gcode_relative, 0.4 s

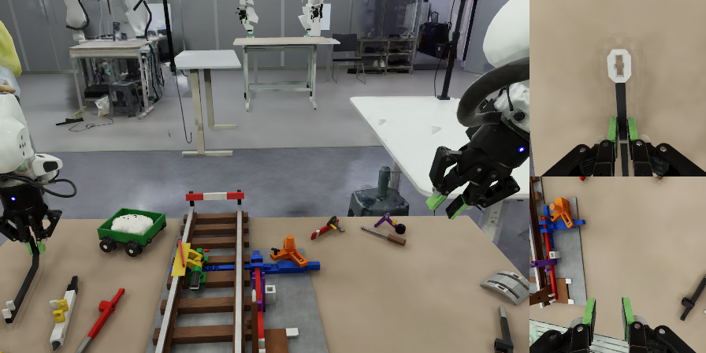R 441 -316 240, 22 39 -90, -1 -92 -40, 28. L 607 487 41, 0 0 -100, 23 -97 0, 10. Camera -108 -34 557, 90 1 -43, 1 -100 -1

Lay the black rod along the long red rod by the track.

T1 G91 G1 X0.0 Y0.0 Z0.0 A0.0 B0.0 C0.0 S27.3
T2 G91 G1 X-3.1 Y-49.0 Z32.8 A0.1 B0.0 C4.5 S0.1
